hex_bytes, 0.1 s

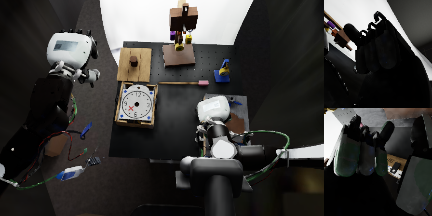R 170 714 215, -19 98 3, -5 2 -100, 30, tips 40 99 69, 43 47 77, 23 76 1, 39 72 -12, 53 71 -25. L -191 536 343, 57 75 33, -4 -37 93, 29, tips 33 -100 75, 36 -49 83, 15 -76 10, 30 -76 -4, 44 -76 -15. Camera 784, 0 93 36, 100 0 0

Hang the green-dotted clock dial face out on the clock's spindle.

7FC7F57FA8137FF7FB9B6800800800800800800800800800800800800800800800800800800800800800A54800800800800800800800800800800800800800800800
